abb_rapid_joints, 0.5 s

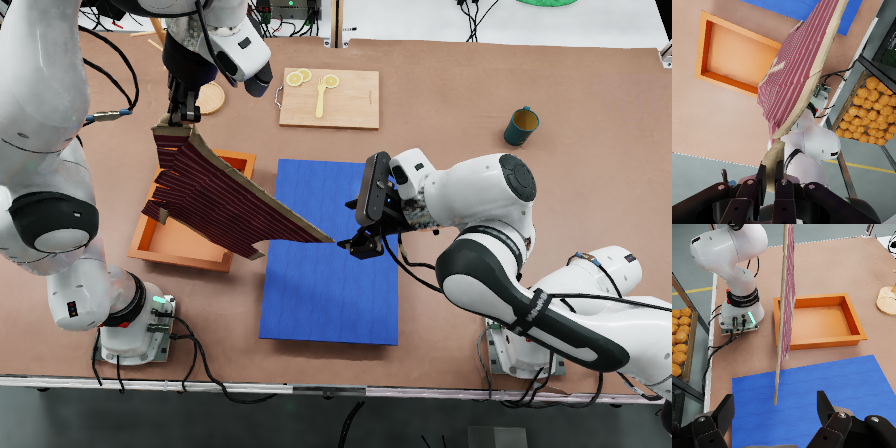R joints 28 -54 40 -139 53 127 -35, 68 -24 479, 10 64 -76, 99 -16 0, 79. L joints -71 6 4 -46 10 25 16, 154 251 682, -12 43 -90, -96 -27 0, 12. Camera -276 0 1282, 40 -1 -92, 3 -100 2
T_ROB_R: MoveAbsJ [28.4,-53.7,39.6,-138.9,52.8,127.3,-35.0], vmax, fine, tool0;
T_ROB_R: g_MoveTo 79.2;
T_ROB_L: MoveAbsJ [-70.9,5.6,4.4,-45.9,9.6,25.1,15.6], vmax, fine, tool0;
T_ROB_L: g_MoveTo 11.6;

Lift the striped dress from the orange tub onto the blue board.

T_ROB_R: MoveAbsJ [27.6,-54.6,48.2,-143.4,58.2,137.5,-30.9], vmax, fine, tool0;
T_ROB_R: g_MoveTo 78.8;
T_ROB_L: g_MoveTo 0.0;
